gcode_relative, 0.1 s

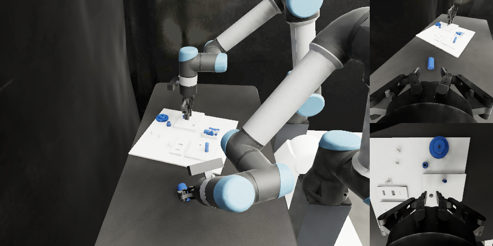R 502 -111 74, -1 1 -100, -26 -97 -1, 27. L 452 393 116, 31 -67 -67, -91 -42 0, 59. Camera 441 1030 771, 5 -84 -55, -100 -7 0

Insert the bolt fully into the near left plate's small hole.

T1 G91 G1 X1.8 Y-3.7 Z-4.4 A-0.1 B-0.1 C0.0 S26.6
T2 G91 G1 X0.0 Y0.0 Z0.0 A0.0 B0.0 C0.0 S59.7
